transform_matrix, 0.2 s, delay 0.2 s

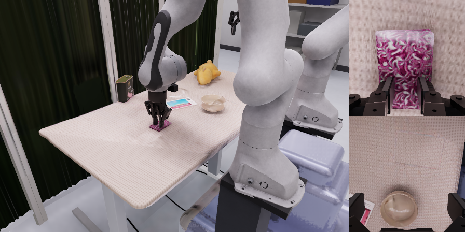R 335 -242 330, 3 2 -100, -100 -2 -3, 85. L 445 214 25, 0 0 -100, -100 -3 0, 25. Camera -223 884 572, 57 -66 -48, -76 -65 0
right matrix: 0.016 -0.999 0.030 0.335 -1.000 -0.016 0.018 -0.242 -0.017 -0.030 -0.999 0.330; gripper: 0.085
left matrix: 0.030 -1.000 0.001 0.445 -1.000 -0.030 0.000 0.214 0.000 -0.001 -1.000 0.025; gripper: 0.025

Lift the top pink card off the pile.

left matrix: 0.029 -1.000 0.001 0.446 -1.000 -0.029 0.001 0.227 0.000 -0.001 -1.000 0.022
